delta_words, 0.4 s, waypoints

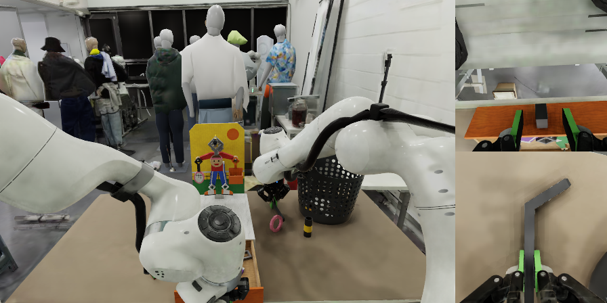R 173 592 998, 5 97 23, 99 -8 13, 13. L -35 564 508, -1 93 37, -100 0 -3, 50. Camera 611, -1 34 94, 100 2 0

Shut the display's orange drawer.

R near 1 tipaway 1 close 13 L right 2 down 4 away 3 tipaway 0 close 1
